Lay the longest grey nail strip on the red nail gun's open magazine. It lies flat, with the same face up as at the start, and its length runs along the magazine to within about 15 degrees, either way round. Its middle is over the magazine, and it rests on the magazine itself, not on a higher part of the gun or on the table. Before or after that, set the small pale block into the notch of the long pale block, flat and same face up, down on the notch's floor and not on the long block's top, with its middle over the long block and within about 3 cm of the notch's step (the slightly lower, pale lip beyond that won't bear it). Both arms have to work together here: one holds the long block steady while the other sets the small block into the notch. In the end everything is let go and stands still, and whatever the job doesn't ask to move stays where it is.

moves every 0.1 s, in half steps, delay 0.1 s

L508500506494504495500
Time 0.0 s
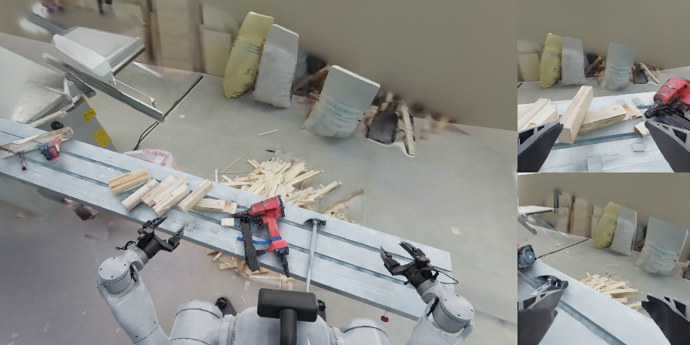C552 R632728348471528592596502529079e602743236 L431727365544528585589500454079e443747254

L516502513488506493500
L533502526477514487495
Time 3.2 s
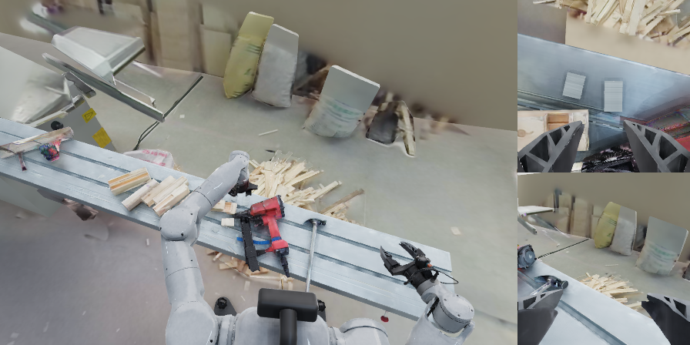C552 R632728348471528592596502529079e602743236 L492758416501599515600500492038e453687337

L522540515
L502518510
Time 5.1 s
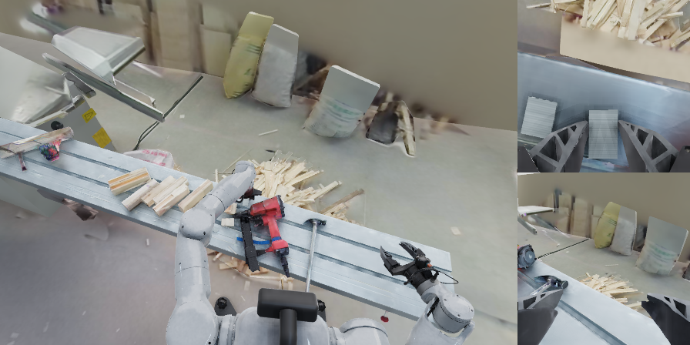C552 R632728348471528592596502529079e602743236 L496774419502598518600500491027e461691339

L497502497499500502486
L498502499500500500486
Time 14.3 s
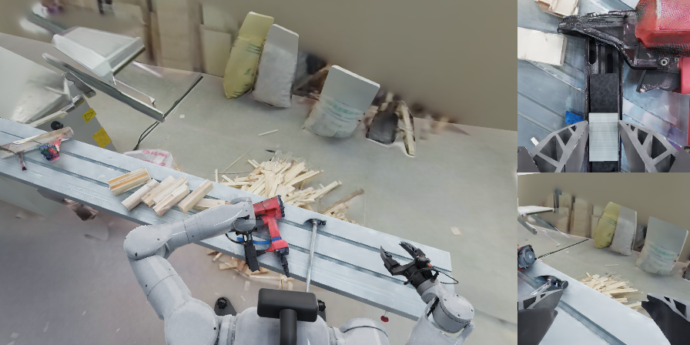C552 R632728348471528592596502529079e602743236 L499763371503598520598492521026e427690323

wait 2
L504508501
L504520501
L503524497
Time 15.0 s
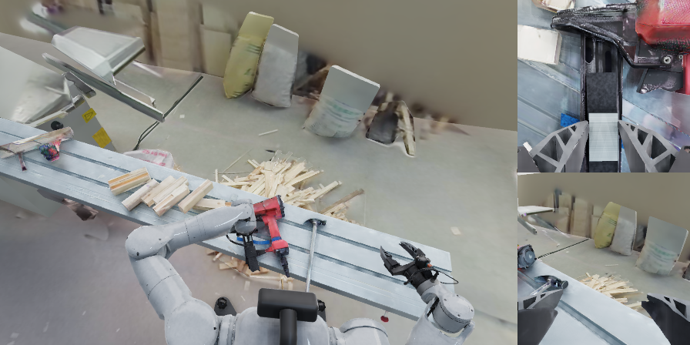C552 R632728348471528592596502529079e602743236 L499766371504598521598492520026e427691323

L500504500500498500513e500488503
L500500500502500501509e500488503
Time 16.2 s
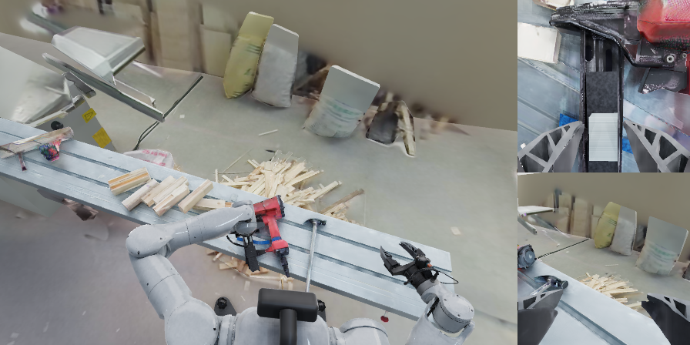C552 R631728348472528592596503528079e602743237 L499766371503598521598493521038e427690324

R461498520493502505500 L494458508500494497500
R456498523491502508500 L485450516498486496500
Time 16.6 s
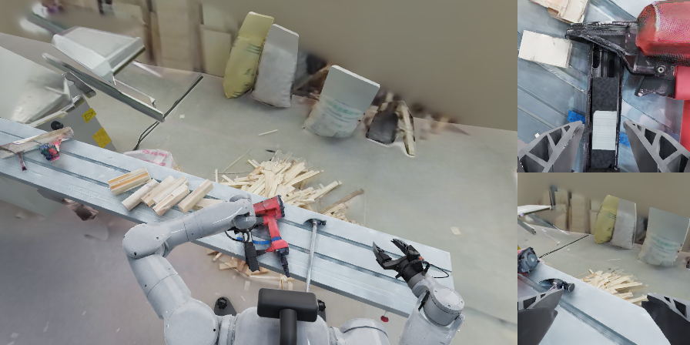C552 R624728352473532591596509526079e601745239 L497758374503598520595491531040e426687323

R458498520492502507500 L451492545493454492507
R458496520492502507500e501502511 L451492548493454492500
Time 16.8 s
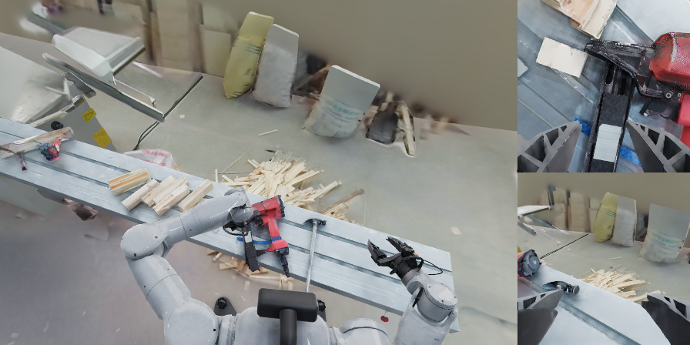C552 R620729354473535590596513524079e600745240 L492757378502598518588489547044e426687323

R460496521495502506500e500502510 L451494545491454492506
R459496519493500505500 L450496547491454492500
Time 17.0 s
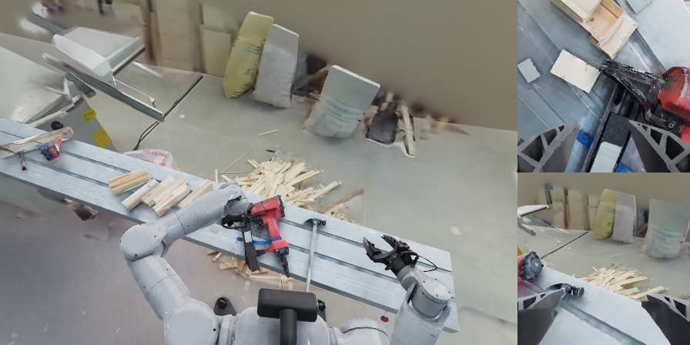C552 R616729356473536589596516522079e600746241 L487756383502599515578489561048e426687323

R462496518495500506500 L451496545493454492506
R465494518495502506500 L452496544493454492505
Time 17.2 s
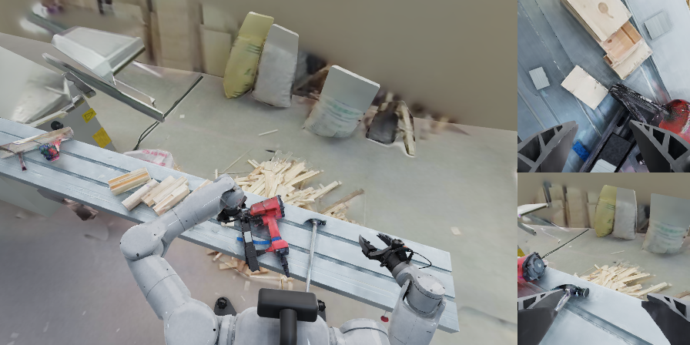C552 R612728358473537589596519521079e602745242 L482756388503599513567489574051e426687323

R465498515493502505500e557460464 L453496542492454491506
R463510511489500501500 L455496543491454492505e514524508
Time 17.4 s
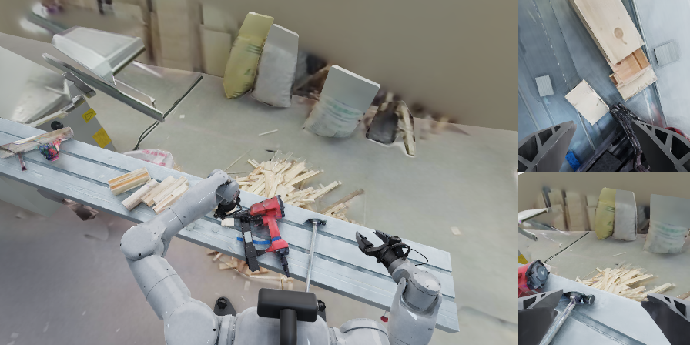C552 R609727360474538589596522519079e606743240 L477755392504599511553489584054e427688323

R460508514492500504500 L456498542492454494507e515530510
R460504514492500504500 L464500538493454489505
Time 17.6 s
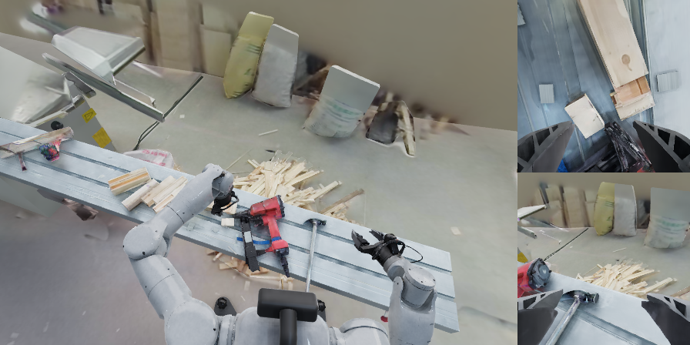C552 R606728362474540588595524518079e610740239 L473755397504600508538491592059e428690324

R456502516491502505500e539474506 L465500534492456491506
R455502518491502505500 L468502531492456491500
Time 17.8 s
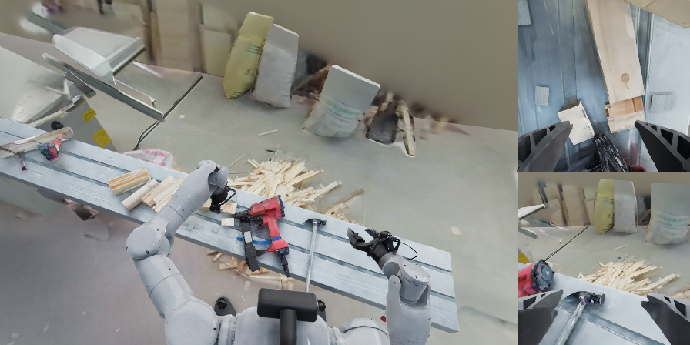C552 R602728364474542587595527515079e613738240 L469755400506600506523492597062e430691326

R451504517491500505500 L460510540495472493500e524522514
R448500520492500507500e523492532 L447516550498488499500e533524519
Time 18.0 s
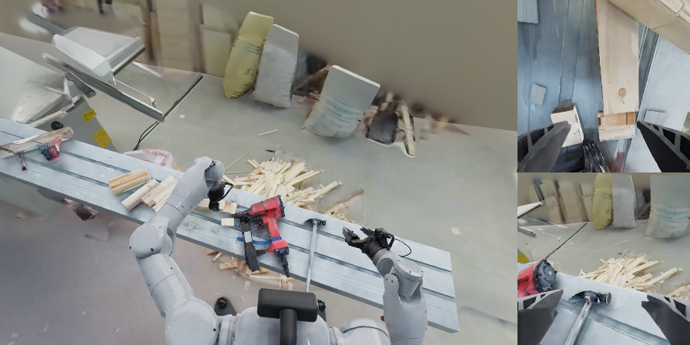C552 R598729365474545585594530513079e615737242 L465755404507600506512493599064e432692327

R441500522492500507500e521496540 L462524534497494497500
R437500521489500507500 L475522521
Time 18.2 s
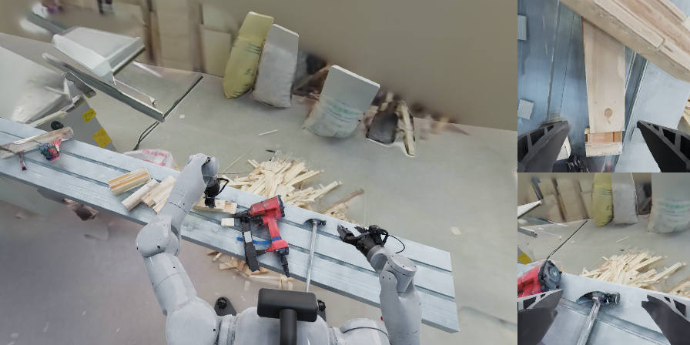C552 R592730367473547584594533511079e617737246 L461757408507600505510494599064e435694329

R424500524489494504495 L488514511
R415498526492490501495e535478564 L495506503
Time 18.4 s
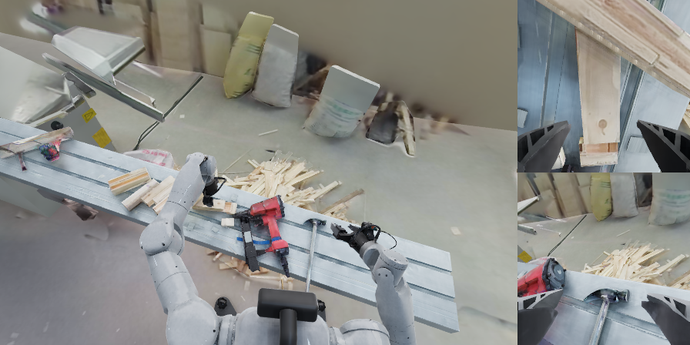C552 R585730369472551581593535510077e618737252 L459758409507600505509495599064e437694330

R403502528491484495500e554456574
R400512525489480488500 Le500514497
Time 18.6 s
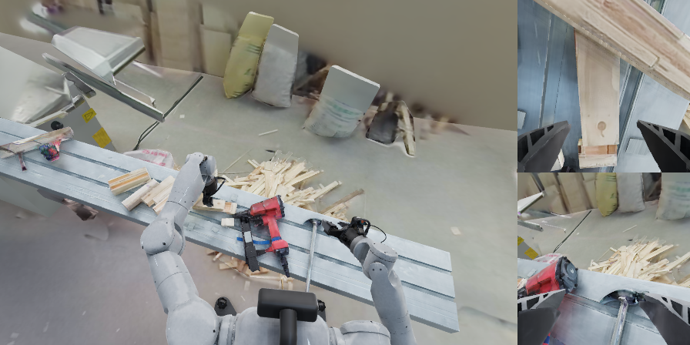C552 R576731372468554578593535513075e621735260 L459758409507600505509495599064e437694330

R389512526489476488500 Le500514497
R380512524488476490500e503470615 L504504498
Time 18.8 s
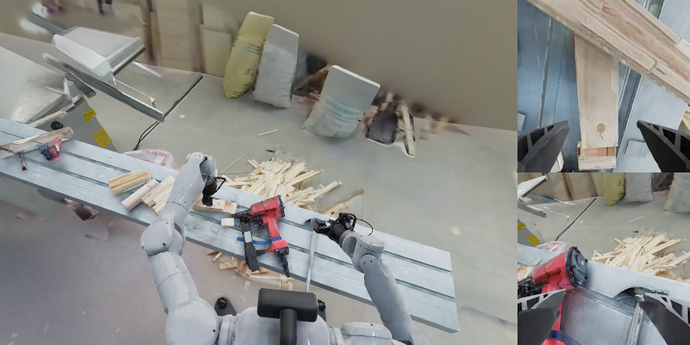C552 R565733374465559573593532519075e623732270 L459758410507600505509494599064e437695330

R376512523489476491500e491470616
R381514520490476487500
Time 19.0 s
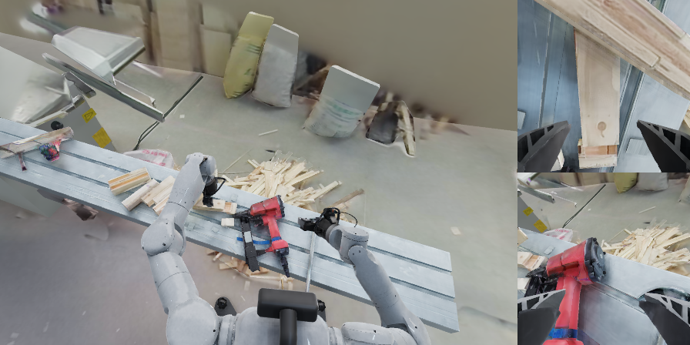C552 R553735376461564567592530525075e622730281 L459759409508600505509495599064e437695330

R377514516489482488500
R374514517492488488500e438484606
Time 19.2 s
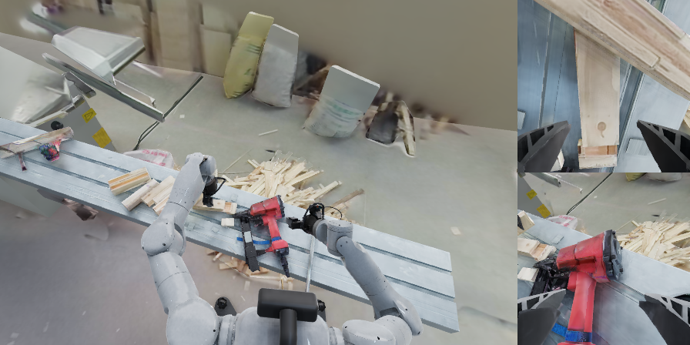C552 R541737378461569561592527529075e616729292 L459759410508600505509495599064e437695330

R372516513496498489495e430478597
R378518512498506486495
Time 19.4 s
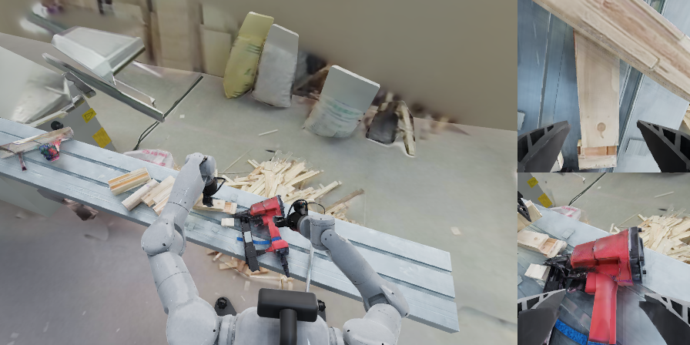C552 R529739380463571560593524528073e609728302 L459759410508600505509494599064e437695330

R371520507498506486500
R371520504497508488500e387478573
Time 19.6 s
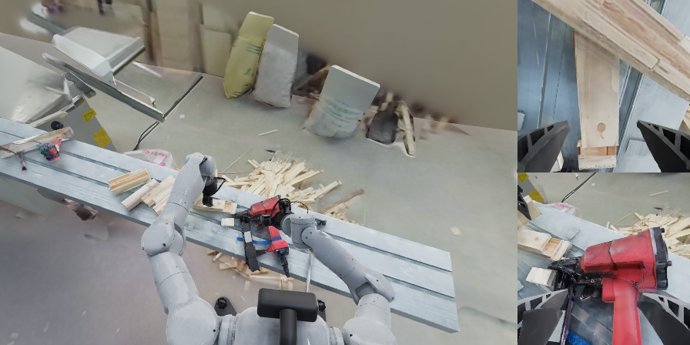C552 R516741381469574561595519525070e598727310 L459759410508600505509494599064e437695330

R375524505496510486500e388466566
R384526510498510483500
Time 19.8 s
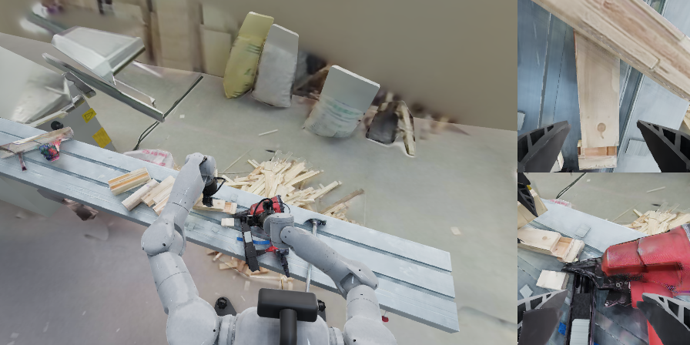C552 R504744382476576560597515520070e586725316 L459759410508600505509495599064e437695330

R393530509500510484500
R406536509500510484500
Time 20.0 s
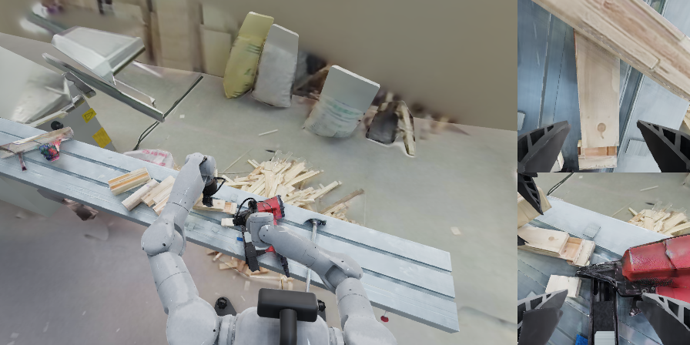C552 R493747383482577561598510516070e574723319 L459759409508600505509495599064e437695330

R419542512500512484500e399462517
R426546515500514484500e400456509
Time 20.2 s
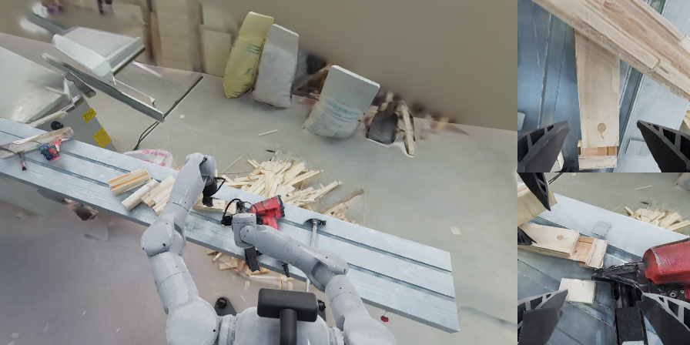C552 R484752384489578561599505511070e563720321 L459759409508600505509495599064e437695330

R449534516503512487500
R465522508502508491500
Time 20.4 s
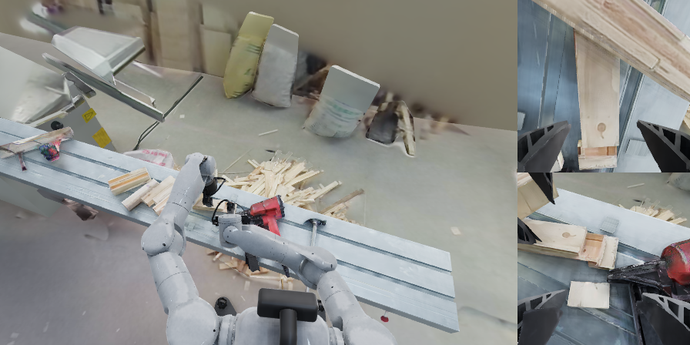C552 R478755385496578562600500507070e555717321 L459759409508600505509495599064e437695330

R485512503
R494502501e493488505
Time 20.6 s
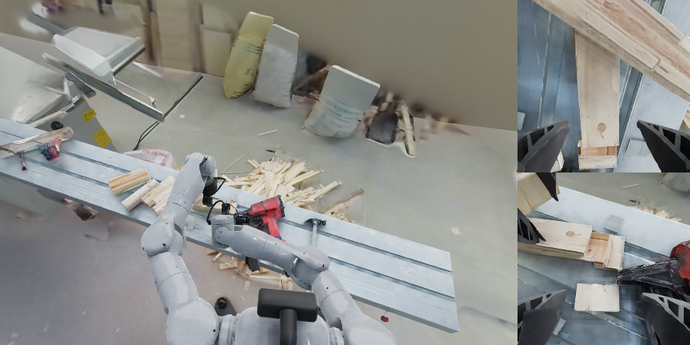C552 R476757386498578562600498505070e552715321 L459759409508600505509495599064e437695330

Re501490506
R502498504
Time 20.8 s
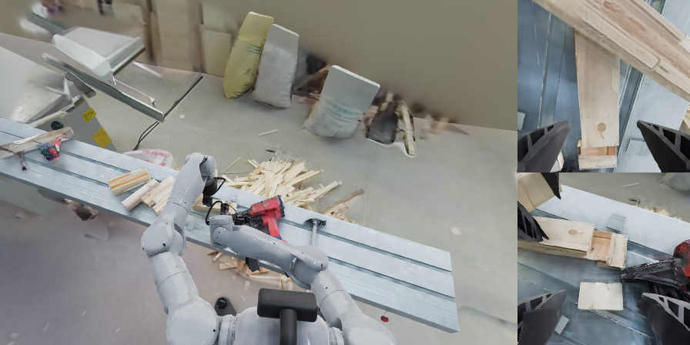C552 R476757385498578562600499506070e551715321 L459759409508600505509495599064e437695330

R503502503
R503502503
